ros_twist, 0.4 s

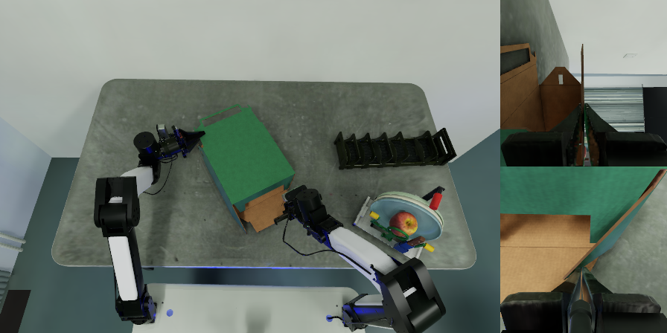R 339 -120 44, 58 32 -75, 48 -88 0, 0. L 544 174 123, 48 -88 -1, 1 0 100, 3. Camera 15 13 959, 44 -1 -90, 2 -100 2

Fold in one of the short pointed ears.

right_twist: {linear: {x: -0.077, y: 0.033, z: 0.043}, angular: {x: 0.01, y: -0.01, z: 0.00}}
right_gripper: {position: 0.000}
left_twist: {linear: {x: 0.000, y: 0.000, z: 0.000}, angular: {x: 0.00, y: 0.00, z: 0.00}}
left_gripper: {position: 0.000}
